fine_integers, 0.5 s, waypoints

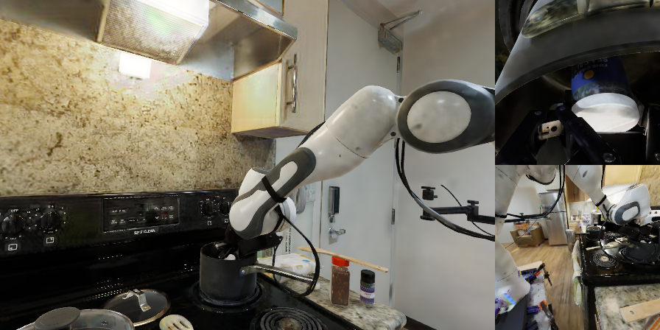R 762 -172 125, 43 -15 -89, 34 94 0, 65. Camera 342 505 439, 46 -89 1, -89 -46 4
76155,-17204,12477,4589,26347,-1118,6512

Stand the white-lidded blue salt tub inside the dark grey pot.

75906,-17143,12589,4588,26346,-1114,7732
